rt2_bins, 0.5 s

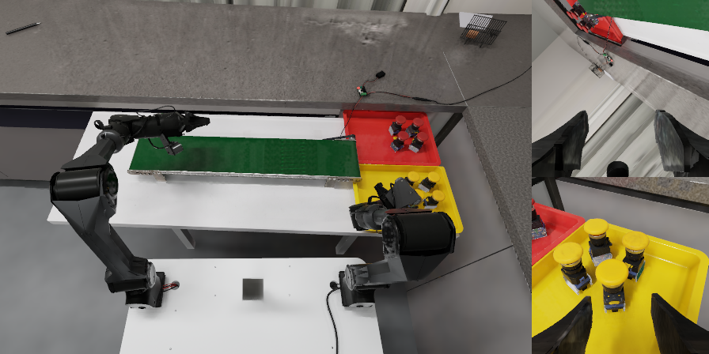R 217 -455 101, 39 -80 -45, -90 -44 2, 46. L 420 145 228, 39 -85 -35, 52 52 -68, 48. Camera -153 -37 896, 50 0 -87, -1 -100 0

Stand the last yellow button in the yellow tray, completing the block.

0 128 128 128 128 127 127 135 128 128 128 128 128 128 133
